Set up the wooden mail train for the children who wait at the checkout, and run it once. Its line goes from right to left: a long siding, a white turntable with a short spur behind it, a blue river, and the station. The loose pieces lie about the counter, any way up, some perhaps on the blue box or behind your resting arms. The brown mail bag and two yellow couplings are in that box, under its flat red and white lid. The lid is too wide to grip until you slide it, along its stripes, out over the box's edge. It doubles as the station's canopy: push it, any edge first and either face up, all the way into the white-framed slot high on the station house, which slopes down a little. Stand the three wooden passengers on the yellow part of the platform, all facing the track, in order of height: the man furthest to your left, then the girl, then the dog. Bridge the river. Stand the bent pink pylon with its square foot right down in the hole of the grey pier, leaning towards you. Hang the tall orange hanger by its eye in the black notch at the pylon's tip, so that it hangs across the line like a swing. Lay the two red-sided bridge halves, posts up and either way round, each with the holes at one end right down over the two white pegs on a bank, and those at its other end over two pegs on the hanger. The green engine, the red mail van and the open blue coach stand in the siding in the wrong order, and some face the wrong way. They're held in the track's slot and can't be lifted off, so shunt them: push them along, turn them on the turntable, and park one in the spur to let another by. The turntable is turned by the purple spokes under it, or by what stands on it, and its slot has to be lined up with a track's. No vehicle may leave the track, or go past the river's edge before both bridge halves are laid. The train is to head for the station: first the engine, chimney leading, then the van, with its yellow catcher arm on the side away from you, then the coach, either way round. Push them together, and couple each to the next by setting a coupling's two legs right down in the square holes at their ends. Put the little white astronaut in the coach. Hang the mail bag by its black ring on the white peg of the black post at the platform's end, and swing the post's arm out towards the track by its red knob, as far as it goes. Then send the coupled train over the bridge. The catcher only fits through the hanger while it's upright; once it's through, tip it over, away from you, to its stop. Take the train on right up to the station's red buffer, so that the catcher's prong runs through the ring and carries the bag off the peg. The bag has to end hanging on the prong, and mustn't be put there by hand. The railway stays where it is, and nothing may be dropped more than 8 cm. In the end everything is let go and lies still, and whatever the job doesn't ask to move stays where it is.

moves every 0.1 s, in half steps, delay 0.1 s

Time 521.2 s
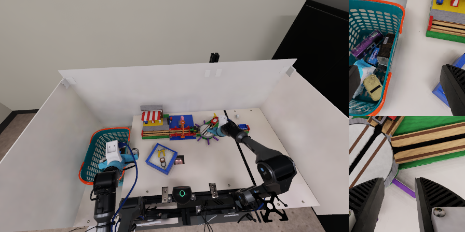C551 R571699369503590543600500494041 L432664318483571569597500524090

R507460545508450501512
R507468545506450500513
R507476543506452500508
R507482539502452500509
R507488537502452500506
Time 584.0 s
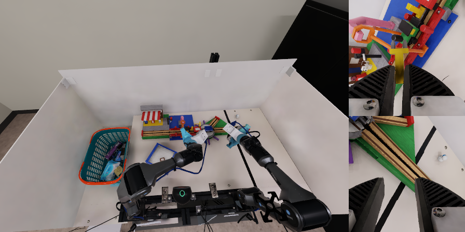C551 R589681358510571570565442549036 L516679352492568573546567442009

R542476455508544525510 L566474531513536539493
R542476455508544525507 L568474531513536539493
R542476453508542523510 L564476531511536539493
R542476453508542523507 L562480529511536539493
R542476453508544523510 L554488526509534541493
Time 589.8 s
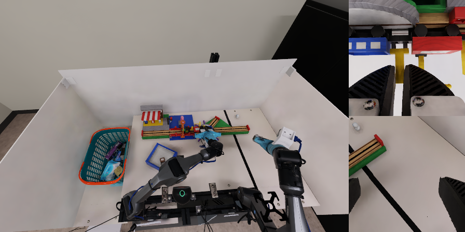C551 R618656326542571557581499442089 L548696377493549587400496494009

L496514500
L498514498
L498512498
L498510498
L500508498
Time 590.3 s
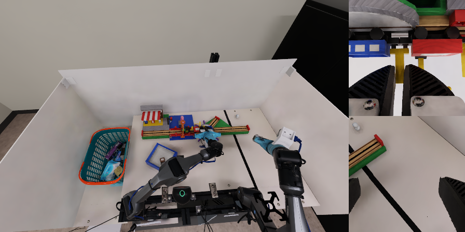C551 R618656326542571557581499442089 L548697377493550587400496494009

L500506498
hold
hold
hold
L500502500498500500521
L500500500498500500521
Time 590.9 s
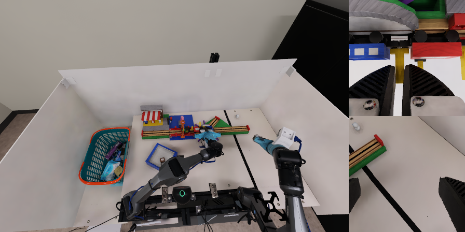C551 R618656326542571557581499442089 L548697377492550586400496494013

L500500500498500500515
hold
hold
hold
hold
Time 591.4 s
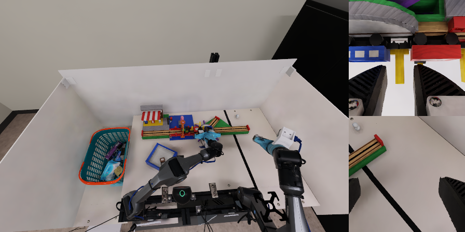C551 R618656326542571557581499442089 L548698377492551586400496494028

L501488486
L502482472
L502484472
L503482468
L501484468
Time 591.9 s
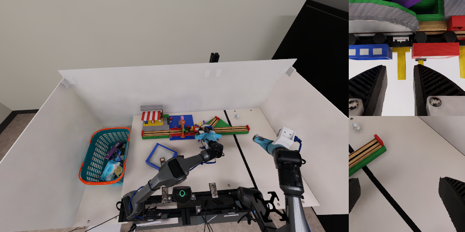C551 R618656326542571557581499442089 L549696374493551586400496495028

L496484470
L496484472
L496486474
L496486476
L496488476
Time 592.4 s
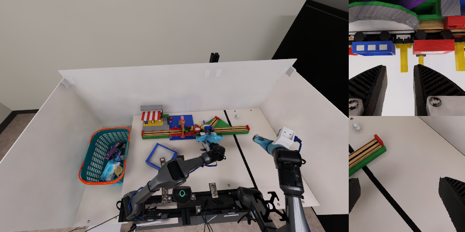C551 R618656326542571557581499442089 L549695370493551586400496495028

L496488476
L495490482
L495492486
L495494490
L495494492
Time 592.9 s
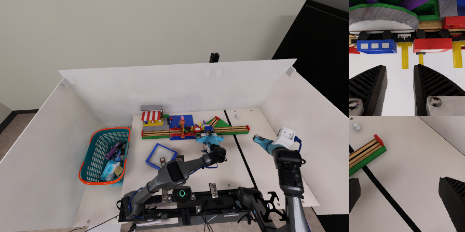C551 R618656326542571557581499442089 L550694368493551586400496495028

L495494492
L495494492
L494494494
L496496496
hold
hold
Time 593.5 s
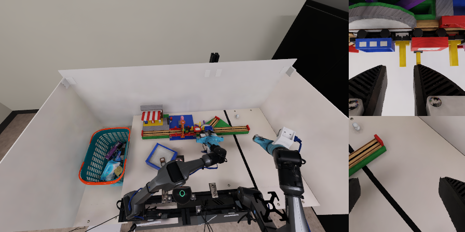C551 R618656326542571557581499442089 L549693367492550586400496494028

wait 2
L473494490496498500500
L448488478490496497500
L430482470486496495500
L449486480491498493500
L449488482489498493505
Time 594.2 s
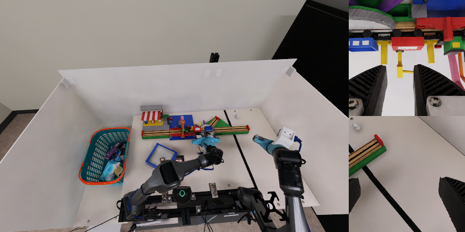C551 R618656326542571557581499442089 L539690362490555583400496491028

L441490481487496493505
L430488474485494493500
L447490484488496495500
L447492482488498495500
L441492479488498495500
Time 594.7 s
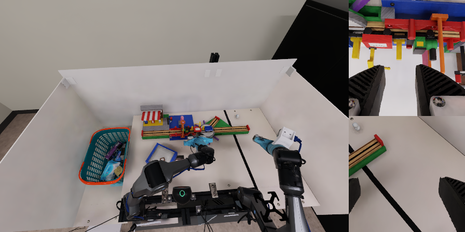C551 R618656326542571557581499442089 L527686357489562578401499487032

L430490472484498495500
L449492482488498497500
L449490482488498497506
L441490479486498497506
L428488472484496497500
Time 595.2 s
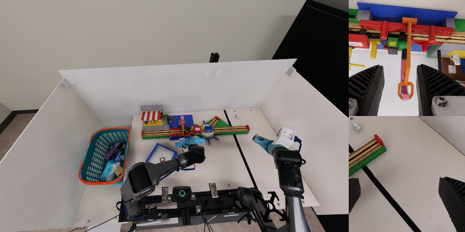C551 R618656326542571557581499442089 L514683351488569572401501483037

L445492482488498497500
L445494480488498497500
L436494475486496497500
L426492470484496497500
L445494480488496497500
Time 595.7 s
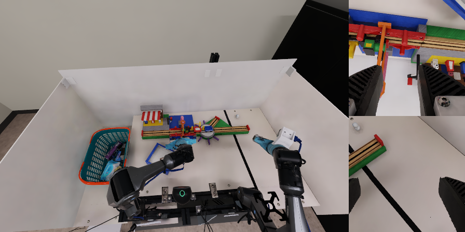C551 R618656326542571557581499442089 L500680345489575565402503480037

L446504472486496499508
L441514461482496499507
L434520451478496498500
L451516466484498499500
L463530463482498499507
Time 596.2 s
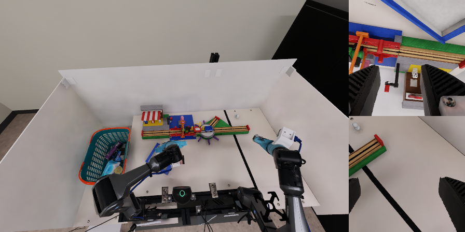C551 R618656326542571557581499442089 L488681337488582556403503476044

L467544455480498498507
L468552447478498498500
L477540458484498499500
L483536467486498497506
L488532473488500497506
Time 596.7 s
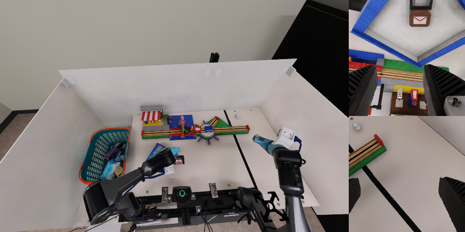C551 R618656326542571557581499442089 L482688329487588546404500474051

L490532475488500497500
L496528480490500497500
L499524484492500497500
L501520488494502496500
L501516490
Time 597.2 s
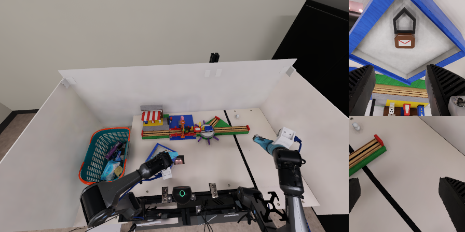C551 R618656326542571557581499442089 L479693322487591539404498472055

L503516492496502496500
L502514494
L503516492496500498500
L502512496
L504508500
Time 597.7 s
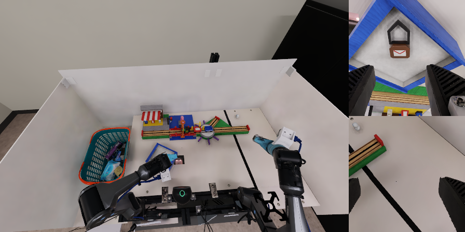C551 R618656326542571557581499442089 L478696320487592537404498472055

L506504502
L508504505
L508504505
L506504502
L502502502
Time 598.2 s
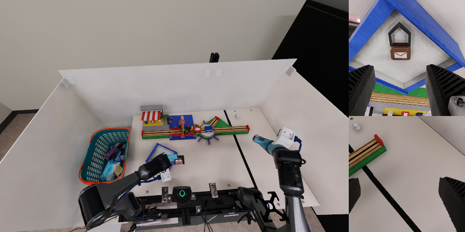C551 R618656326542571557581499442089 L478696320488592537404499472055

hold
hold
hold
hold
L499524512
L498544524502498502500
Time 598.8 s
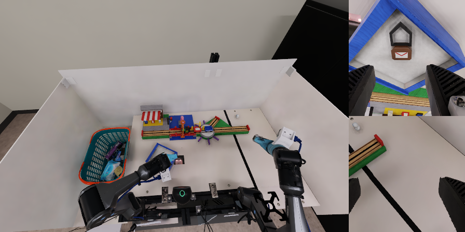C551 R618656326542571557581499442089 L478697321489592537404499472055

L496552526
L494546526
L494534522
L497526518
L497514512
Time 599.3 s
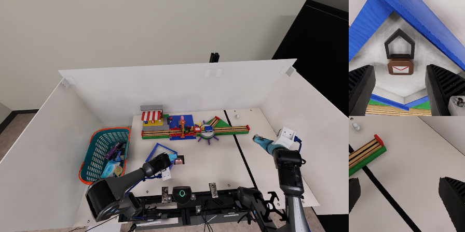C551 R618656326542571557581499442089 L478706325488592537404498472055

L497506508
L498502506
L498500504
L496500504502500500461
L496500504502500500461
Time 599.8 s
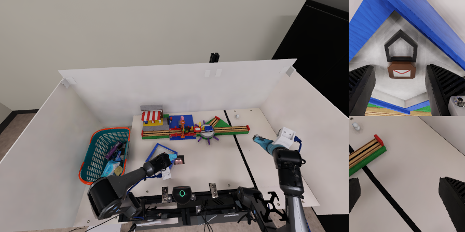C551 R618656326542571557581499442089 L478707325488592537404499472042

L498498502502500500475
L500498502500500500489
L500498500500500500489
L500498500500500500489
L500480500
L500462502
L504446502
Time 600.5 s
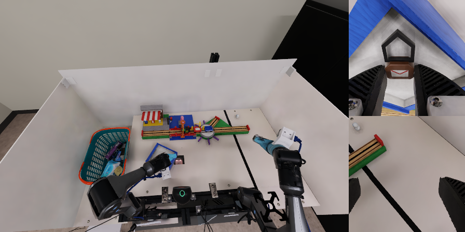C551 R618656326542571557581499442089 L477706326488592538404499472029

L502438500
L502456498
L500476496
L502488496
L502490498
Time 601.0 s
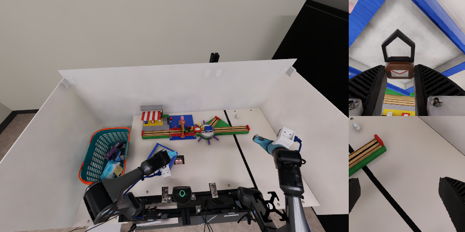C551 R618656326542571557581499442089 L477699326488592538404499472029

L502490498
L504490498
L502492500
L502496500
hold
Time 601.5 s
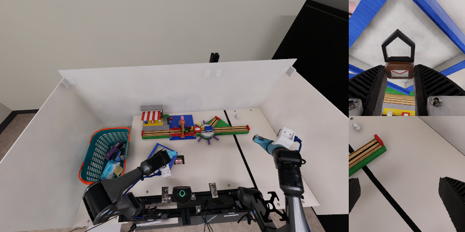C551 R618656326542571557581499442089 L478698326488592537404499472029

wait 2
L501498510499486490490
L504494520498474480490
L506494531496466472490
L509496533495462467490
L513498535495462465490
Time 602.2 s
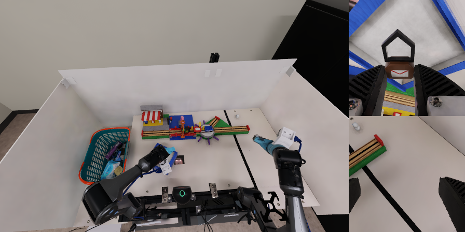C551 R618656326542571557581499442089 L477697329493594534410509456029

L517498537495462465490
L517496539495462463490
L517496541497462464490
L515496543497462464490
L516494545497460466490
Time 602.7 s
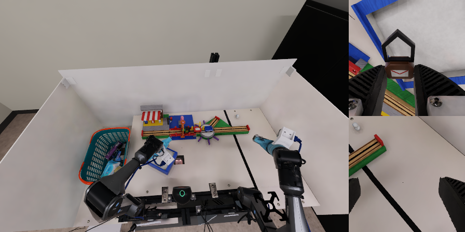C551 R618656326542571557581499442089 L479695336507595530429526434029

L516494547499460466490
L514496547499458466490
L514496549501456468490
L514498551502454470490
L514498553506454472490
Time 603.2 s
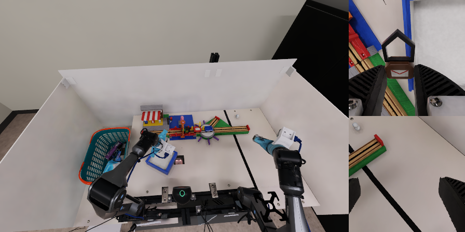C551 R618656326542571557581499442089 L481694344518593532458537417029

L512500553510452475490
L512502553512452475490
L510504553514452475490
L508508549516454477490
L507514545516456477490
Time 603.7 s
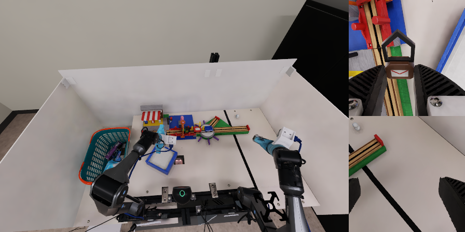C551 R618656326542571557581499442089 L483692354521586546493548413029

L509516543516458477490
L510514545518460475490
L513514543518462471490
L513514541519464465490
L515516537515468461490
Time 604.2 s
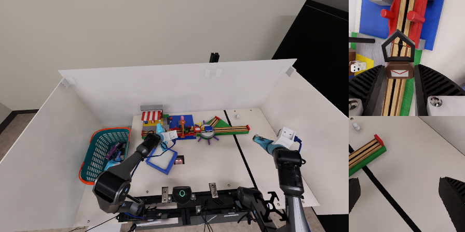C551 R618656326542571557581499442089 L483694363518577562527556422029

L517516537513470459490
L515514535509474457490
L513514535508476454490
L514514531502480452490
L514514531498482450490
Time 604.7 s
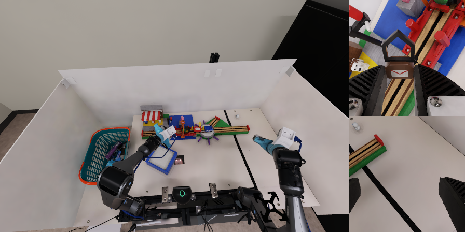C551 R618656326542571557581499442089 L485696371524566571556550434029

L514512527496484452490
L513512517493494463490
L517512513491496463490
L517510507492500471490
L519506512490498469490
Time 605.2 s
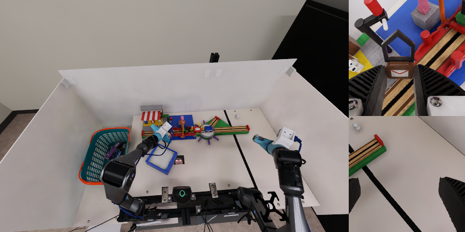C551 R618656326542571557581499442089 L485698375533561572573532440029

L519504514491498467490
L519504516489498465490
L517506513487498467490
L517506513487498467490
L517506513485498467490
